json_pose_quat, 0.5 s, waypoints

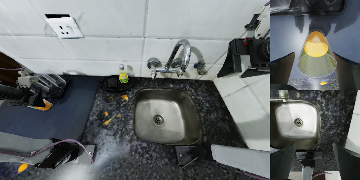R 274 -355 297, 43 0 -90, 0 -100 0, 87. L 229 571 73, 24 -2 -97, -5 -100 1, 87. Camera 53 2 543, 51 1 -86, 1 -100 0
{"right": {"position": [0.274, -0.355, 0.297], "rotation": [0.002, 0.975, -0.001, 0.222], "gripper": 0.087}, "left": {"position": [0.229, 0.571, 0.073], "rotation": [0.007, 0.992, -0.022, 0.123], "gripper": 0.087}}

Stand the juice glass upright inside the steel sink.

{"left": {"position": [0.234, 0.566, 0.073], "rotation": [0.010, 0.992, -0.022, 0.121]}}
